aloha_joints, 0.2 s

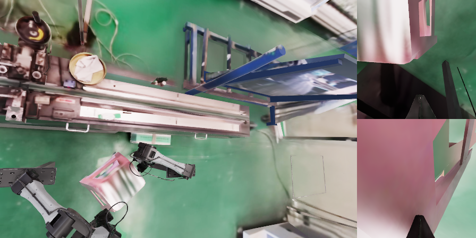R joints 66 192 60 39 -35 29, -26 -222 -361, -54 20 -82, 46 -75 -48, 0. L joints -128 140 88 -40 -9 14, -230 59 -97, 15 -7 -99, -61 78 -15, 0. Camera 122 209 1100, 18 -46 -87, 1 -88 47
[-2.228, 2.439, 1.530, -0.698, -0.160, 0.241, 0.00, 1.154, 3.348, 1.055, 0.679, -0.608, 0.503, 0.00]

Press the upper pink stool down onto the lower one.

[-2.228, 2.438, 1.530, -0.698, -0.160, 0.241, 0.00, 1.183, 3.278, 1.020, 0.696, -0.669, 0.535, 0.00]
